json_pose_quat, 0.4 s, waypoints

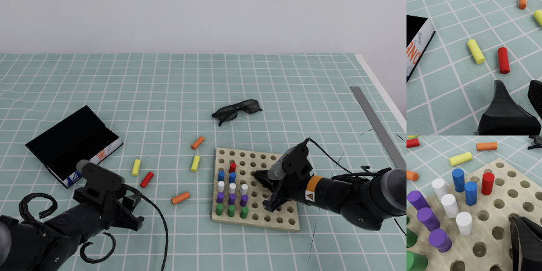R 331 -114 25, 58 60 -55, 71 -70 -1, 0. L 281 174 37, 69 -34 -64, -44 -90 0, 30. Camera 25 32 554, 63 -2 -78, -2 -100 2
{"right": {"position": [0.331, -0.114, 0.025], "rotation": [0.187, -0.813, -0.340, -0.435], "gripper": 0.000}, "left": {"position": [0.281, 0.174, 0.037], "rotation": [0.095, 0.883, -0.206, 0.411], "gripper": 0.030}}

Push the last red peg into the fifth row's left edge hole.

{"right": {"position": [0.330, -0.115, 0.022], "rotation": [0.184, -0.818, -0.343, -0.423]}, "left": {"position": [0.285, 0.172, 0.042], "rotation": [0.097, 0.877, -0.205, 0.423], "gripper": 0.031}}
